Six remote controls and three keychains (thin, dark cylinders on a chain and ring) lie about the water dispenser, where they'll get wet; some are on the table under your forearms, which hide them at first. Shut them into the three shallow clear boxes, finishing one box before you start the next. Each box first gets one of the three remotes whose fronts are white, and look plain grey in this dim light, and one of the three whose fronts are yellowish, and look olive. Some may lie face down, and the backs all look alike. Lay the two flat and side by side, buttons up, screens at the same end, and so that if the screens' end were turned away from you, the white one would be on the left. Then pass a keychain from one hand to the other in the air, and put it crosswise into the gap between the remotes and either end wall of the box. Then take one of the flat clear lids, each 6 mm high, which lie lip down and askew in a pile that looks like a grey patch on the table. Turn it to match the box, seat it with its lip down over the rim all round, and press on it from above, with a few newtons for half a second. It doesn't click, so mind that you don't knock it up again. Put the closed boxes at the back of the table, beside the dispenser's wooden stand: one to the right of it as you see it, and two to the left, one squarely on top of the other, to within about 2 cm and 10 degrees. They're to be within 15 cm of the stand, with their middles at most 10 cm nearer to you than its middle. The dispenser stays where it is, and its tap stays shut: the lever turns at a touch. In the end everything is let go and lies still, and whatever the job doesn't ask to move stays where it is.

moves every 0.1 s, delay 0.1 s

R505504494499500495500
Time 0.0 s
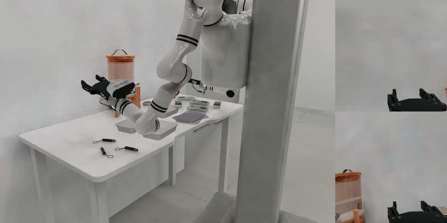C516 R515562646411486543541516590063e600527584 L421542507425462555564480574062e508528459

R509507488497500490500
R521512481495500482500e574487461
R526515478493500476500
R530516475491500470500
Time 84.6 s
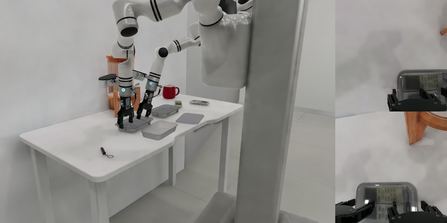C516 R468599555472594483547529583063e539500583 L452597527495599513549491587063e467488472

hold
hold
R500501500
L500501500
hold
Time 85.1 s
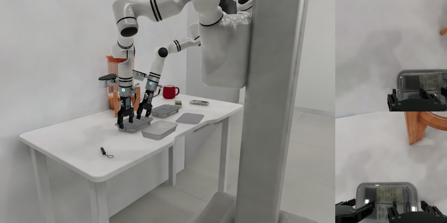C516 R468599555472594483547529583063e539500584 L452598527496599513549490587063e467488471

hold
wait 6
R502489502 L499488498
R503477504 L498476496
R510467516502500502500 L492468489500490500463
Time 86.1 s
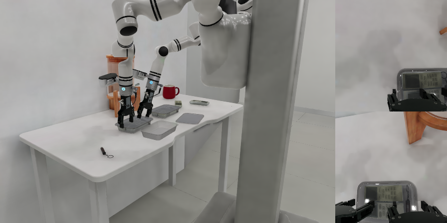C516 R469595555473595482547529583063e541498589 L453593526496599513549490587063e466485469

R519464526503500502500 L490467482500481499463
R534479541505499502500 L488484471499470498476
R543494550507499503500 L487501465499460498494
R551503554508500502500 L489509461499458497500
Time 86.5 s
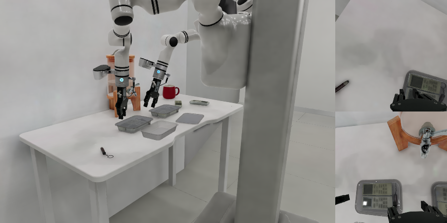C516 R482587569470595489546525585063e551494605 L449587516494599510505490599026e465480462

R548501552507500503500 L489509463499459497500
R548501551507500503500 L488508463499458497500
R549502551506501503500 L488508464499458497500
R550502550506501503500 L488508462499457497500
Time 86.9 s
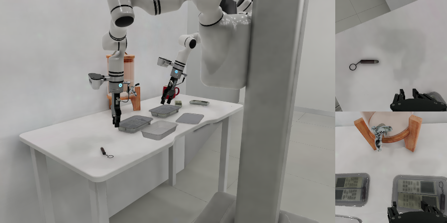C516 R501587589465594498545519587063e571492619 L445591501494600505444492582026e466481454

R551502552507501502500 L489508463499457497500
R551502551507500502500 L489509463499458496500
R550502551507500503500 L489509464500458496500
R551502550507501502500 L491507468499462497500
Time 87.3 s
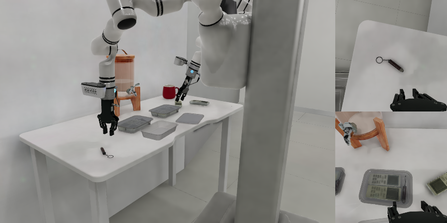C516 R520588610461592507544512589063e595486624 L440595486497600501405497532026e468483449

R552502550507501502500 L493506472499468498500
R552502550507501502500 L494504482500477499500
R553503551507501502500 L495504486500483499500
R549502549507501502500 L497501494500491499500
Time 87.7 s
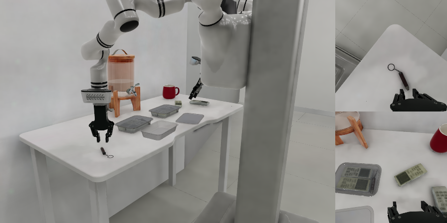C516 R540589629457589515543505590063e614479622 L438597477499600500400499495026e469485446

R547501547506501502500
R536500536505501502500 L500500502
R528500528504501501500 L499499502
R513500513 L499499502
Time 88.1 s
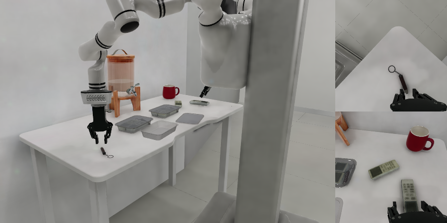C516 R555590644455587522544501590063e623475619 L438597476500600499400500493026e469485446

R505499506 L500499502
hold
hold
hold
